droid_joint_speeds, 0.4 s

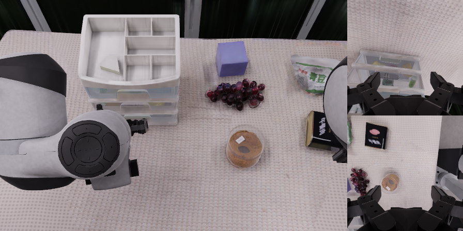R joints 1 -41 0 -153 1 113 45, 331 -248 306, 0 2 -100, -100 1 0, 85. L joints -86 -59 77 -164 101 117 39, 397 147 152, 48 10 -87, -20 98 0, 85. Camera 93 11 818, 45 1 -89, 2 -100 0

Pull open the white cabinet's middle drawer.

[0.00, 0.00, 0.00, 0.00, 0.00, 0.00, 0.00, 0.00, -0.12, -0.04, 0.12, -0.02, 0.15, 0.00, 0.01, 0.00]
